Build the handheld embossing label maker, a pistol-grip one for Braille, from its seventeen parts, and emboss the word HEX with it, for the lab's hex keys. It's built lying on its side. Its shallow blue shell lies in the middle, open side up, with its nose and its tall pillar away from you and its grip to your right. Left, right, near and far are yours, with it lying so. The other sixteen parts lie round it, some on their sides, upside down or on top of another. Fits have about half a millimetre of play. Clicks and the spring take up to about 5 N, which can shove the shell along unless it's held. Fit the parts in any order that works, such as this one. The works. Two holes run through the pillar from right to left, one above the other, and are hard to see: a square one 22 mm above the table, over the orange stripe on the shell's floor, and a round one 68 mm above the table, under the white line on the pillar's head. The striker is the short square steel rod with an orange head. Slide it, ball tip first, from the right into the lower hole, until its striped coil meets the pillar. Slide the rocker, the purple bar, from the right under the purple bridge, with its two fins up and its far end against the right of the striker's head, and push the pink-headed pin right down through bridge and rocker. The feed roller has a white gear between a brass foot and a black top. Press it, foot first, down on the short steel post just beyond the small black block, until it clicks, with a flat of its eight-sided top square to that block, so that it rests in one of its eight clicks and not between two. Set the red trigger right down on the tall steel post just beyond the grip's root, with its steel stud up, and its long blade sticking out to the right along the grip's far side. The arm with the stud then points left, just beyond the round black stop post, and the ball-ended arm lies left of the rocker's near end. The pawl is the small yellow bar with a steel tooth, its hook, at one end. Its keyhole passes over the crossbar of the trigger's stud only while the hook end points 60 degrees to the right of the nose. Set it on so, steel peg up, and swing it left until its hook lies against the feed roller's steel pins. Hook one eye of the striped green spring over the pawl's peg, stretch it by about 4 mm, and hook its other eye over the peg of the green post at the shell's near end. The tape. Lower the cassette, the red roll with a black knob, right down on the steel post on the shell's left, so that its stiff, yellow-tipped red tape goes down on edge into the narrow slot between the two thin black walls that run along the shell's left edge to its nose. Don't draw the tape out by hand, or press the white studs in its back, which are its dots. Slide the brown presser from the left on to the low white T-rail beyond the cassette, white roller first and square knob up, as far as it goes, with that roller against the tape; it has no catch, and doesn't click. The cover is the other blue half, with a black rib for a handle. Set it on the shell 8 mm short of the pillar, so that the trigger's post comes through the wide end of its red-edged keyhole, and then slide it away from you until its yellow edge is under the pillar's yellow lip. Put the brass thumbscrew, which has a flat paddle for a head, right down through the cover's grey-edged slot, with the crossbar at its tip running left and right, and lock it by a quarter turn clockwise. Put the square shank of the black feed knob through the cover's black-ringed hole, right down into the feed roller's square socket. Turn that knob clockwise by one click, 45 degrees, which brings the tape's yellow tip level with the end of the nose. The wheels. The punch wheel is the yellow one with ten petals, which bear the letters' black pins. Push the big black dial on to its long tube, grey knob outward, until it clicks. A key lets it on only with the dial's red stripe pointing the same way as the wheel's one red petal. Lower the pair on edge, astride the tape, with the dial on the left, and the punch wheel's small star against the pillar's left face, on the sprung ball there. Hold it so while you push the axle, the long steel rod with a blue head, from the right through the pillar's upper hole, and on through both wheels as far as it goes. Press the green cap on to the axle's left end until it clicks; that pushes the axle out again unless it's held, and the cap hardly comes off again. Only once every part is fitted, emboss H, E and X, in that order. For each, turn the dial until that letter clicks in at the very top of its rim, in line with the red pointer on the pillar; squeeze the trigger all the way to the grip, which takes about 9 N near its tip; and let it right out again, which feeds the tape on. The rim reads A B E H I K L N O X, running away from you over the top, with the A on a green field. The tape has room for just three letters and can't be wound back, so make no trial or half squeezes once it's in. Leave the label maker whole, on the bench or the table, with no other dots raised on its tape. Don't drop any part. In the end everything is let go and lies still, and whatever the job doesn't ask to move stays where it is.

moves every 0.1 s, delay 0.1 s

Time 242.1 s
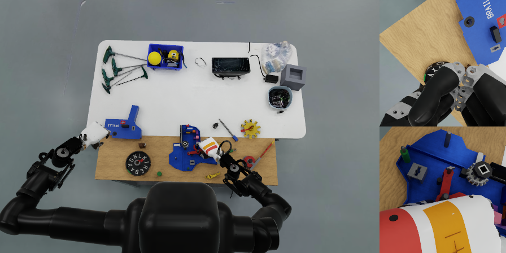C573 R517821312438577485463487592027e590752244 L407781315518598489552500585021e376699237

hold
hold
hold
R506495501
R511488502
R519482494501501497489
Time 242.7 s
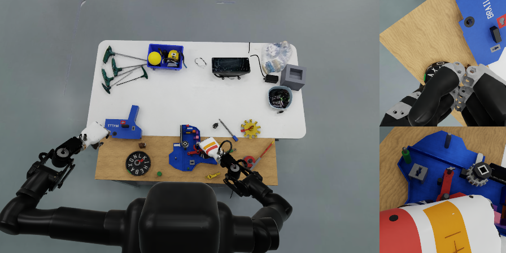C573 R518820312438577485463488592028e591751243 L407781315518598489552500585021e376699237

R524480485501501494489
R524487474500501491500
R521492470500501490500
R516495468499500491500
R516495468499501491500
